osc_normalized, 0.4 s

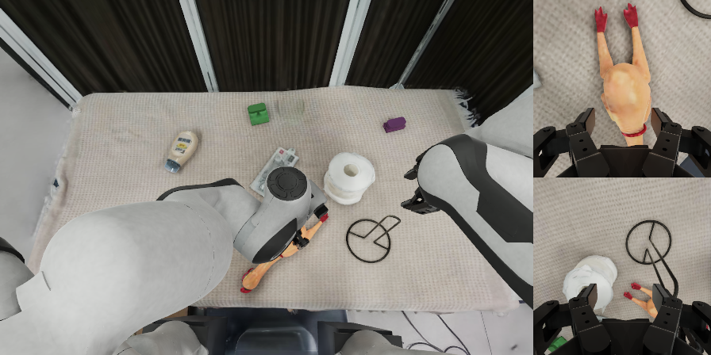R 370 -304 255, 5 19 -98, -97 23 -1, 63. L 306 -40 92, -2 -4 -100, -80 -60 4, 63. Camera 118 -14 888, 40 4 -92, 4 -100 -3

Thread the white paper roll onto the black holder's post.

[0.378, -0.058, -0.482, 0.327, -0.052, 0.307, -0.48, 0.564, -0.300, 0.120, -0.182, -0.126, -0.455, -0.48]
